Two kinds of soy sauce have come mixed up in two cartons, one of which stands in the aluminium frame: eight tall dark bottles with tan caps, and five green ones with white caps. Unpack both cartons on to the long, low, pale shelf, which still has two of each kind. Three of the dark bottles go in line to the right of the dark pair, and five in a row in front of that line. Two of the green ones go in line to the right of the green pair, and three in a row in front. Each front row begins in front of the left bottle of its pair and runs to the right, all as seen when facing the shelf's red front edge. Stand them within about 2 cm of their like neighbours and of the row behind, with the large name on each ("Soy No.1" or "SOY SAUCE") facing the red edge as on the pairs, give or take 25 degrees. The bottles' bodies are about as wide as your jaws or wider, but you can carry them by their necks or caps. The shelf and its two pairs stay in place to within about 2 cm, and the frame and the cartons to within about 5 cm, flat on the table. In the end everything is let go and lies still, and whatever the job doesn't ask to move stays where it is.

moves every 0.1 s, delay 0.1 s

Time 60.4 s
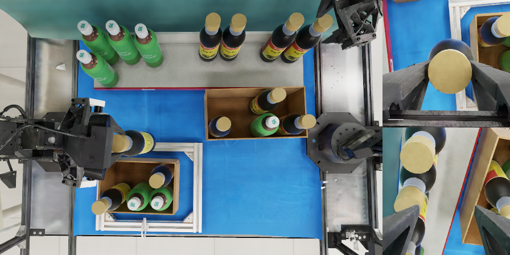C586 R569636312500600500522500403054 L462626251549587498494502400035

R490503481500482500500 L517511529499494502490
R491503482500484500500 L517509528500494501490
R491503481500484500500 L518507531500493500490
R491503480500483500500 L520507532500493500490
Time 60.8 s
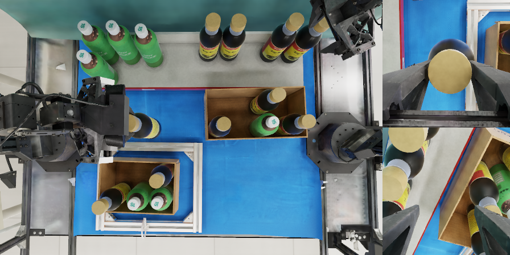C586 R566637307500600500542500409054 L467629262548588503503501400035

R491503482500484500500 L519507529499494500490
R491504481500484500500 L520507530499494500490
R490505480500482499500 L523507531499493500490
R491505481500484499500 L521507528500494500490
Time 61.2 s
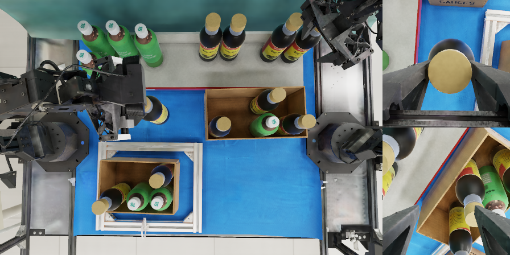C586 R563638301500600500559500419054 L473631273547588507512501401035

R491505481500483500500 L522507530500493500490
R491506481500482500500 L524507530500492500490
R492505482500484500500 L521507527499493500490
R492507481500483499500 L522507528500493499490
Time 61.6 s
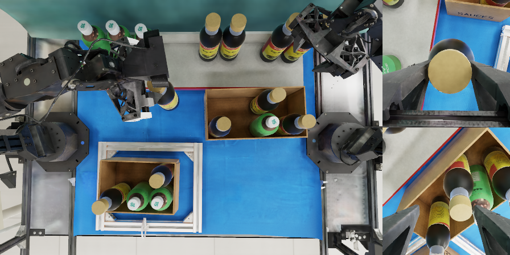C586 R560639296500600500572500431054 L480633282546588510520501402035

R491507481500481500500 L525508529500492499490
R493507483500484500500 L522507523500493499490
R492508483500483500500 L523507523500493499490
R491509482500480500500 L526508525500493499490
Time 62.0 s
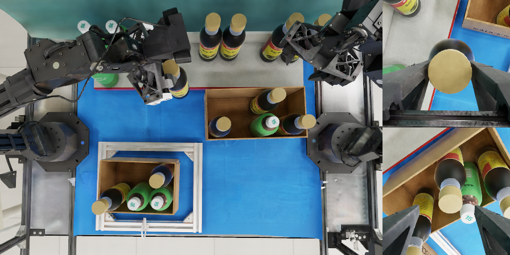C586 R557641290500600500586501448054 L488636292545588515530501405035

R493507485500484499500 L521506520500494499490
R494509484500483499500 L522507519500494499490
R493511483500480500500 L526507519500493499490
R492513483500478500500 L528509520500493499490
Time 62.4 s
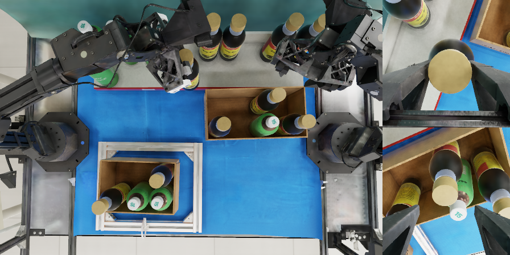C586 R555643286500600500594500465054 L495640298544588518537501407035

R493513485500478500500 L526508517500494499490
R496511489500484499500 L518505512500496499490
R497511491500486499500 L515503508501497499490
R497511492500486499500 L513504507501497499490
